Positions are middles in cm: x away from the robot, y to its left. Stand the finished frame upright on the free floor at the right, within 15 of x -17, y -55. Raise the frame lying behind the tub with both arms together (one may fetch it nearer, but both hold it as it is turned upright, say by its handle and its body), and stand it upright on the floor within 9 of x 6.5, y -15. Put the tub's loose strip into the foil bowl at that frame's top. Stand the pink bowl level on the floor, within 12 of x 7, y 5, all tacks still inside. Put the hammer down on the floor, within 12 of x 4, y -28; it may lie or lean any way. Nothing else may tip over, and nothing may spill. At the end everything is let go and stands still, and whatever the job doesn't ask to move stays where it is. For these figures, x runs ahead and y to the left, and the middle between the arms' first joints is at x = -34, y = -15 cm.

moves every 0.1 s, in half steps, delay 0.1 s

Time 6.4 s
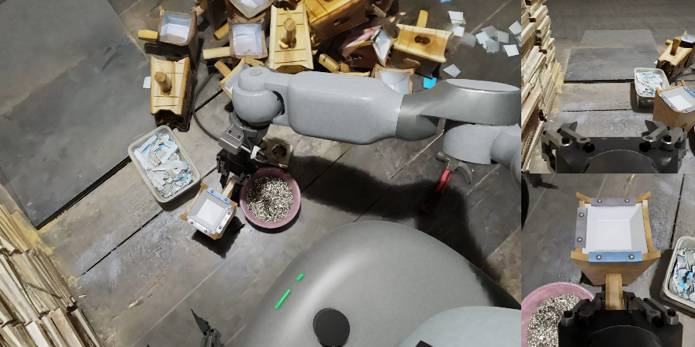C577 R483726291476587457415503553024e585635298 L461691222449558564578499563097e550617105

R493428501e520474531
R500460503
R501482499
R500494497
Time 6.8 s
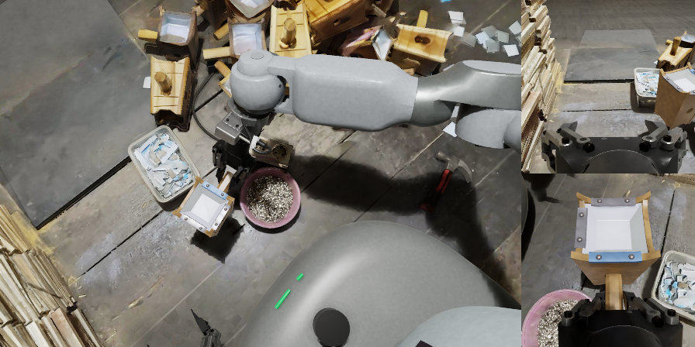C577 R482717292475587458415502553024e588632302 L461691222449558564578499563097e550617105

R499496496
R499498496
R497498497
R497498497
R499498499
R497496497
R497496497
R497496497
R497496497
R497496497
R497498497
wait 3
R516498501500506500490
R533498504500514500490
R558500509500522500490 Le474496483
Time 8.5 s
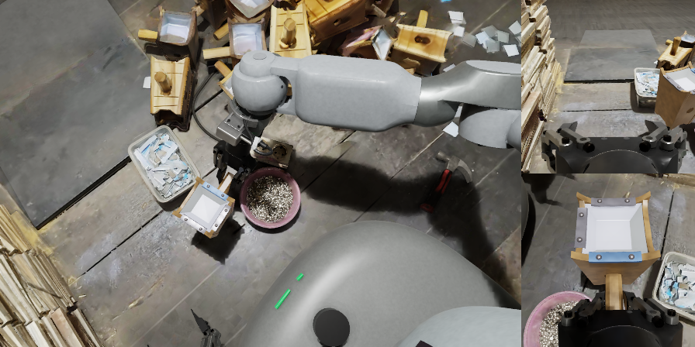C577 R485717291473587458418502557024e593632302 L461691222449558564578499563097e549617104

R569498515500528500490 Le467494479
R562498514501524501490
R561496515501524501490
R567494515501528501490
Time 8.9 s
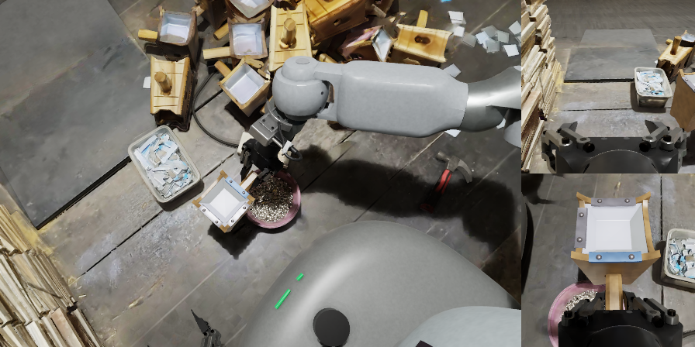C577 R496717293467587463428502569024e608631300 L461691222449558564578499563097e546616102

R567496515501524499490 Le480498489
R567496515501524499490 Le479496487
R565492516501528501490
R568498514500526500490
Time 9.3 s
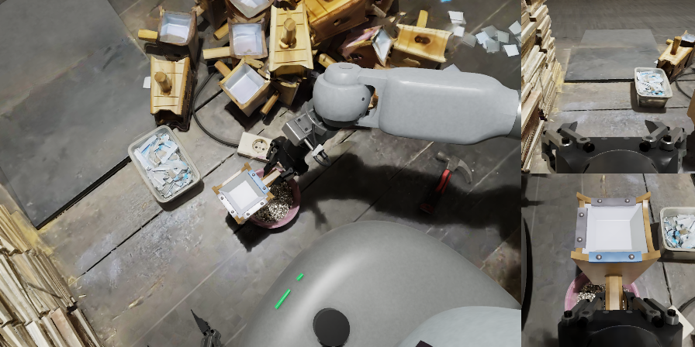C577 R511717295459587471445502583024e626628294 L461691222449558564578499563097e544616101

R565496514503526500490
R568494516503528500490
R565496511500524500490
R562496516501524501490 Le487498493
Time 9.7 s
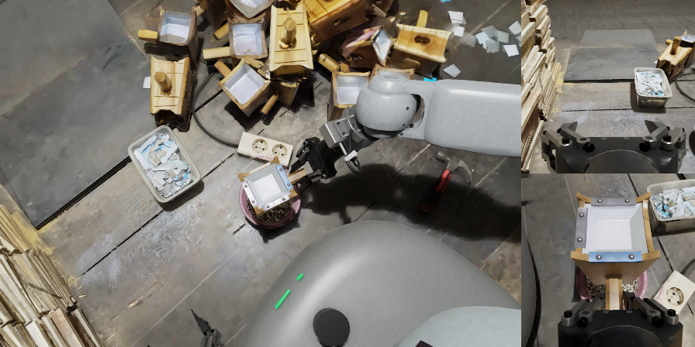C577 R524717296455587479461503592024e641622287 L461691222449558564578499563097e543616100

R568496516503528500490 Le486498492
R565500511501526499490
R562498511500526500490
R567498515501528501490
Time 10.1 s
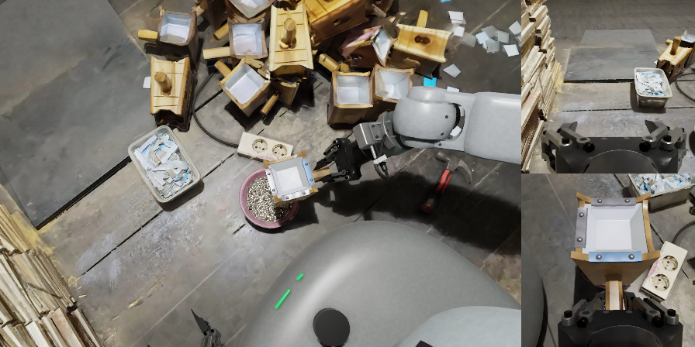C577 R537717298452587488480502598024e652616279 L461691222449558564578499563097e542616100

R564500512503524500490
R561498509503526500490
R564498509501528501490
R561502507500526500490
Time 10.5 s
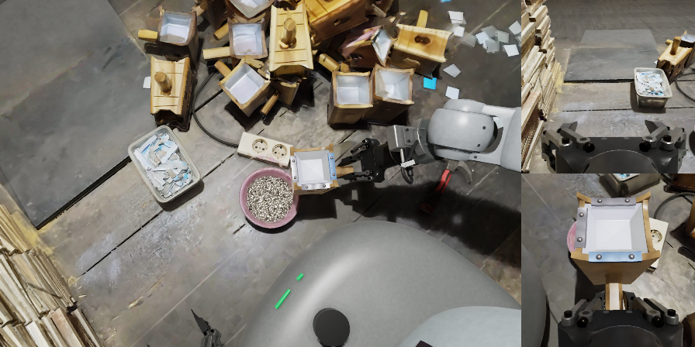C577 R551717300450587498498502600024e661610268 L461691222449558564578499563097e542616100

R562504511500526500490
R567506509501528501490e528470443
R564510507500526500490e524472450
R561518507500526500490
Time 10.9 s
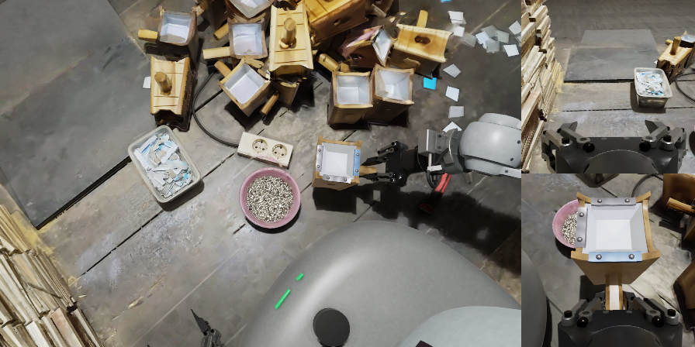C577 R564719300451587507517502599024e666606256 L461691222449558564578499563097e542616100

R559528511501530501490
R559534505500528497490
R545546502499526499490
R535558504500528500490
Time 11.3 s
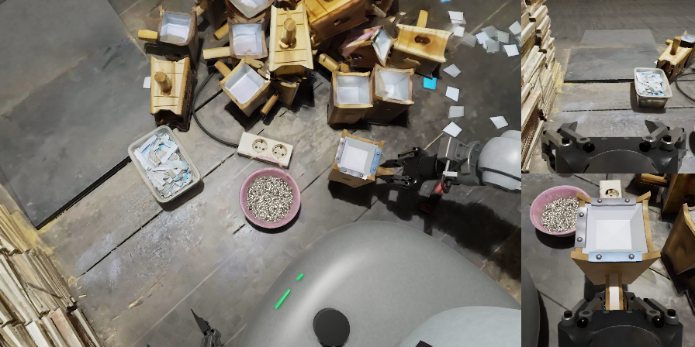C577 R574725302453587516535502594024e667606245 L461691222449558564578499563097e542616100

R528552500500524500490
R514544494499514499490
R506540503500510500490e486524494
R504530501500506500532
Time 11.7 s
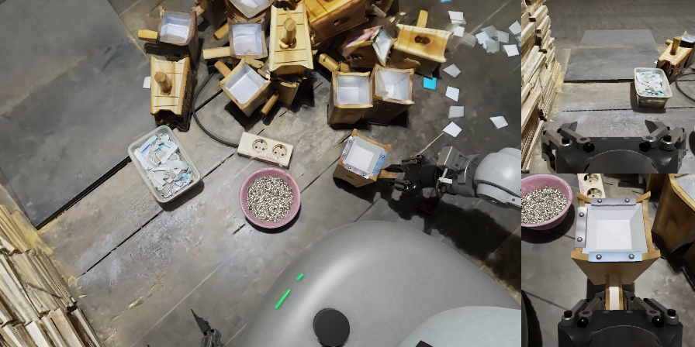C577 R577734303455586522547502588024e664611239 L461691222449558564578499563097e542616100

R507518496499502499532
R503508500501500499528
R504506499501500499511
R507500496
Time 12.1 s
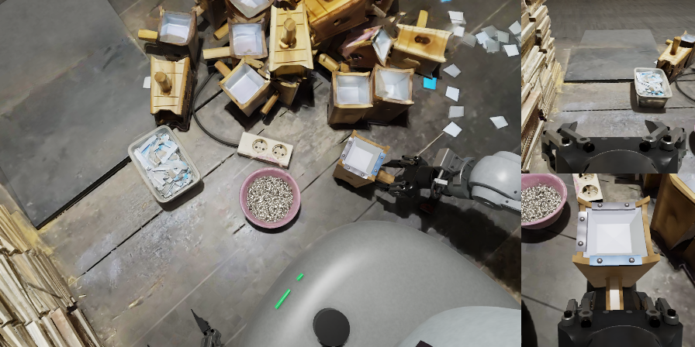C577 R577736302455586523548502588054e664612239 L461691222449558564578499563097e542616100

R510492496
R518466493
R525442491
R521452496
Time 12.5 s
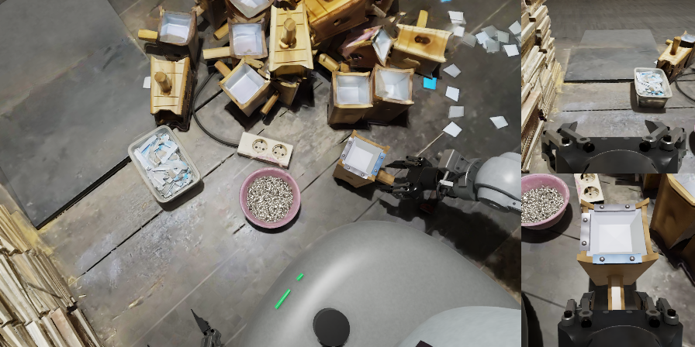C577 R580730300455587522548502588055e666608237 L461691222449558564578499563097e542616100

R525454497499506499500
R535450493496512499500
R542468497494524497500
R542492505493534496500
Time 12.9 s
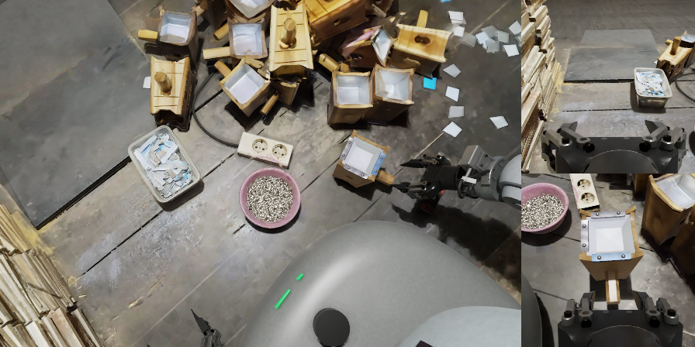C577 R586722300458588524556504583055e668601232 L461691222449558564578499563097e542616100

R544506507490538496500e491504463 L507506513499500496460
R544510507490538496500e491504472 L514512523497500492460
R544510507490534496500 L524520541494500486460
R541510504491534497500 L532526553493500482467
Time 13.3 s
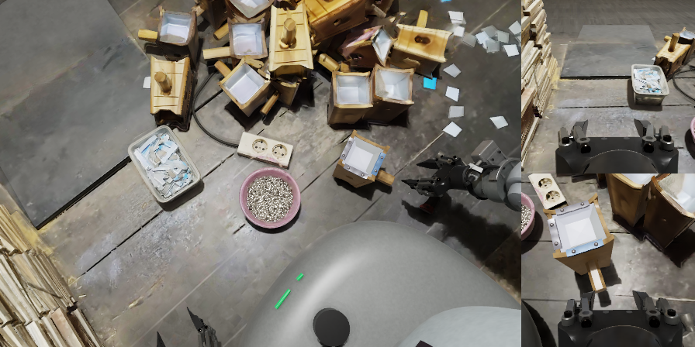C577 R594723300467591527576508565055e667602225 L463694226453563562578497563056e541620103

R530506507494524497500 L524516546496500487479e478538526
R530508504494524497500e501498501 L524518544494500486489e471538527
R535510507493530496500e504496507 L533530546490500482500
R534510500493520496500 L526520545494500486500
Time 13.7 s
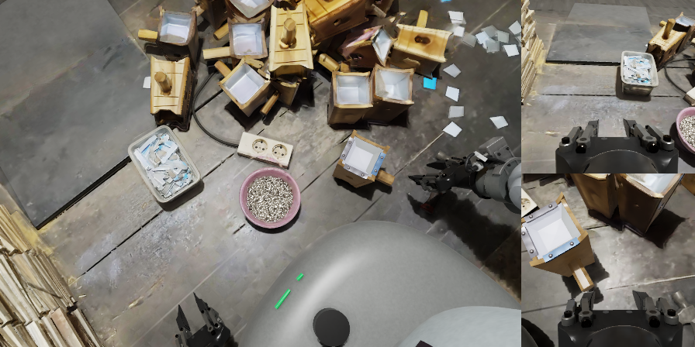C577 R599724301474592529588510547055e664604221 L469698236460571558577491563035e537628110

R531510500493522496500 L529522545496500484500e471536536
R538510504493530496500 L533532549493500482500e462542544
R530508504493524499500e506496511 L526522545494502486500
R533508504491524497500e513490524 L527524544494500486500
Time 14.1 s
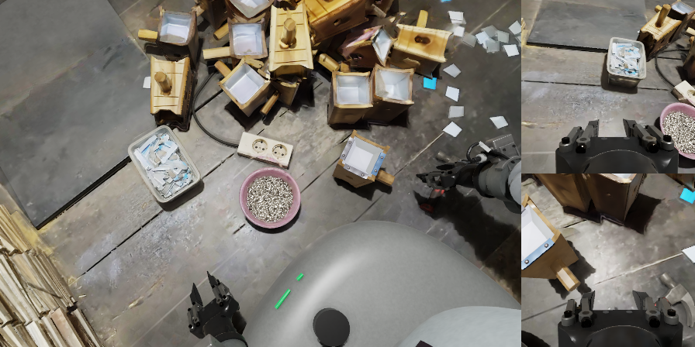C577 R604726301479594528595512530055e662606219 L475703245469577556575485564035e529636118

R541510504491526494500 L532530548491502483500
R530510504494522497500 L527524544493504487500e403524530
R533512504493524496500e501504510 L523524542491502489500e420522542
R538512504491530494500e504502518 L533532549491500483500
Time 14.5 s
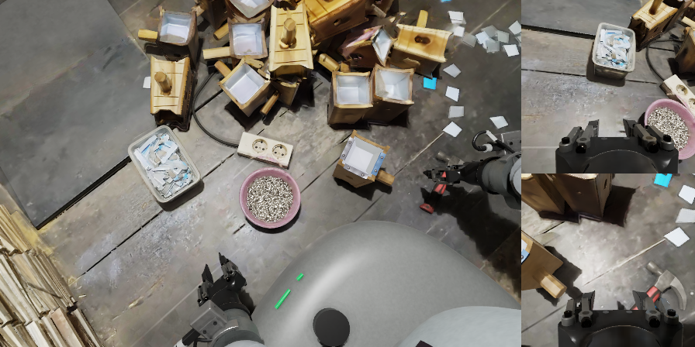C577 R610727302486596525599512512055e662607220 L481708253478583551573480565035e514642125

R531510505494520494500 L523522545494502486500
R530512504494522497500 L527530541493502485500e452516551
R535516504491530497500e500508514 L530536544491500483500e451518561
R531514503493524496500e512496528 L522530535493500487500
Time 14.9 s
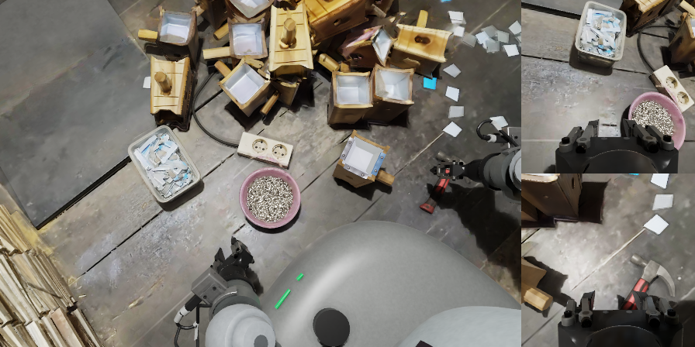C577 R615730302492597522599510492055e662609222 L486714263488588547571474566035e505646136

R531516505494520494500 L524536535493502487500
R531520503491528494500 L533548538491502483500e474512558
R527518504493524496500e506502528 L526540531493500485500e465506547
R521516504494522497500e516492541 L516540521493500487500
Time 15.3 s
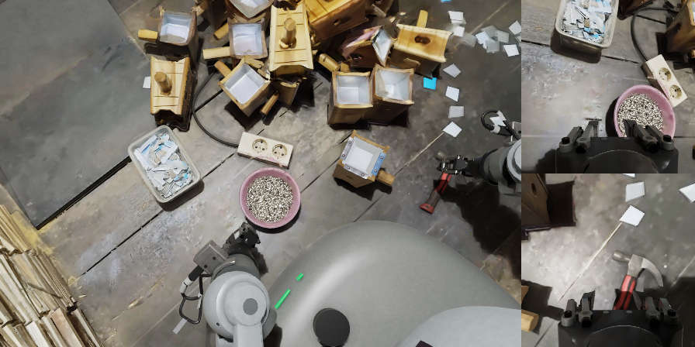C577 R619733303497598519596508474055e661611225 L492721270498590543568470567035e499648146

R528520503493518496500 L519542518493500487500
R521520501494518497500 L521540518494500489500e469500534
R520516503496516496500e504500524 L518534513496500490500e456494527
R516516501496514496500e507498530 L506528506494502494500
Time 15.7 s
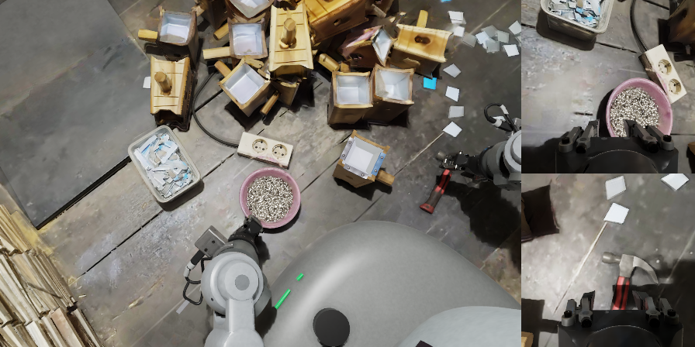C577 R622736304500599515592506461055e662612230 L495728274505592540565467568035e495648153

R516514501496510496500 L506524503494500494500
R511514500496512499500 L510518507497500494500e468492516
R511514500496512499500 L511516506e456488513
R511512500497510497500e500504514 L501516501499502499500
